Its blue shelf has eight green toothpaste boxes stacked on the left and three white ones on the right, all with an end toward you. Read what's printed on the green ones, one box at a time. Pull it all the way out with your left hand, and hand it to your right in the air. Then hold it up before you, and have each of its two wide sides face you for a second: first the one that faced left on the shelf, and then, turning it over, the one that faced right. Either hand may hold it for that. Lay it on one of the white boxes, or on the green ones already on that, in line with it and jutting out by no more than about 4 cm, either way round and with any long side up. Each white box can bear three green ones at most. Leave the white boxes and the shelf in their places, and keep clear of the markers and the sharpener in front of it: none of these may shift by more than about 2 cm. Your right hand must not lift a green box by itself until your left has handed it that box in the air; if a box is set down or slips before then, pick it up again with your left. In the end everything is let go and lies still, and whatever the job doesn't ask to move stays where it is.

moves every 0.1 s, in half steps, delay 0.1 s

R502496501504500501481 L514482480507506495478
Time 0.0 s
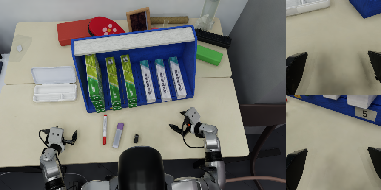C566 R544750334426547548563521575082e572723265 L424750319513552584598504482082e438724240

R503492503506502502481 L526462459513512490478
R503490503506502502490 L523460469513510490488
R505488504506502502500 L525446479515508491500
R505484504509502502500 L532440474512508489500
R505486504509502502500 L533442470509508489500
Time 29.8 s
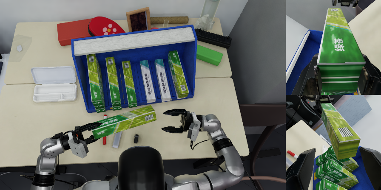C566 R523696314400492494502423564060e581703273 L473694303591514538515576437034e427706246

R491502498504490495500 L509488489503520505490
R491502498505488494500 L509486489504524508490
R496504499500492497500 L506488492502516504490
R500506503 L501490496500508497490
R503504505493502502500 L498492499498502493490
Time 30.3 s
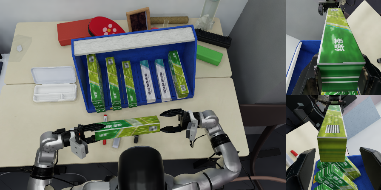C566 R521695313401498485493419558060e579703276 L475694301594521526500578438034e426703250

R503504505492502504500 L497490500499500494490
R503504505492502504500 L497490500499500494490
R503502505492504504500 L497490500499500494490
R503502505495502503500 L499492502
L499494502
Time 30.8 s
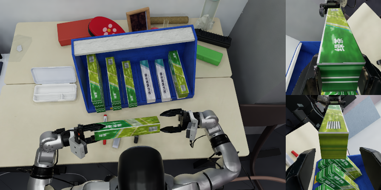C566 R521696313401496486495420560060e579703276 L475693301595519525501578437034e426703250

hold
hold
hold
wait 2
R481498495500502497500 L519502502
R463498488500504497500 L539504506
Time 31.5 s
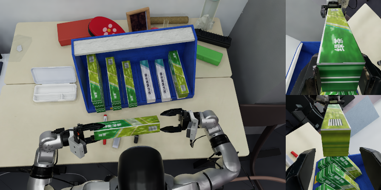C566 R521695314401494487497421561060e579704276 L475692301595518526503578438035e425703250

R459502484 L542508506
R466502488 L533512504
R481502495500502497465 L517510504
R490502497500502497465 L510506503
R497502497500502497479 L504504501
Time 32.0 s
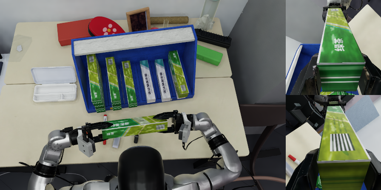C566 R515695312401496489497421561037e580703275 L481693302595518525502578438035e425702251

R495504496500500497488 L502504501
R495502496500498500489 L502504501500498500525
R495502496500498500491 L503504500500498500525
R504502498501498498491 L481502495500500503516
R513496503500500503491 L457500493
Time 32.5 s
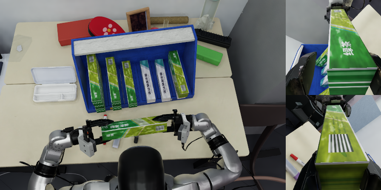C566 R514696311401498488494421561034e580703275 L482693302595518526502578438058e425702251

R503488503503514513490 L438498491500492500500
R492478504502524523490 L436498489501486498500
R486478499504522517490 L451498491503488500500
R487474500508520519490 L461500494503482503500
R491472505507522524490 L465508495500478503500
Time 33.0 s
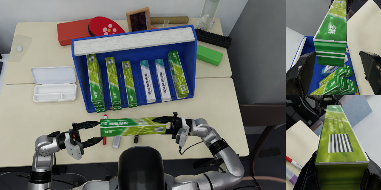C566 R513695311401489501509421561034e581703271 L470693301592517535509578438059e427705245

R489478501508520522490 L468512495500476503500
R491486498506512515490 L480504496502484504500
R491486498508514519490 L484508497500482503500
R491486498508516525490 L486510499500480503500
R490486497508514522490 L488512498499480502500
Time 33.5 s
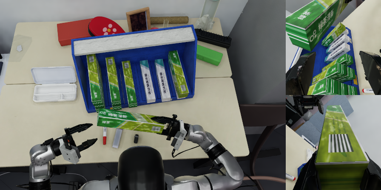C566 R512692311404474513529422556034e580708268 L465695300585517549519578440059e428707239

R491488495511514524490 L496506499500490503500
R491490495513516531490 L498504499
R491494492517516540490 L498504499
R491498492520516539490 L498504499
R495502493550532515490 L498504499
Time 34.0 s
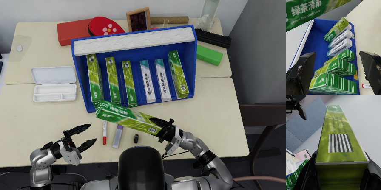C566 R510690310417448520555429544034e574720266 L464695300583517553521579442059e429708237

R498504496577554491490 L498504499
R501504496596568475490 L500504500
R500502497600572473490
R498502496601570471490e440540485
R498502496601570471490e440536487
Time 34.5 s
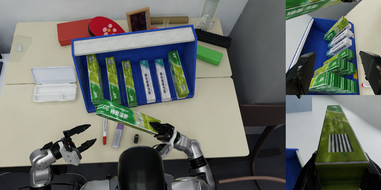C566 R510689308421443522548420464034e563731262 L464696300583518553520579442059e429708237

R498506499599572470490
R497506497598574469490
R497504497565548481490
R497500495532520490490
R495498493508502499490
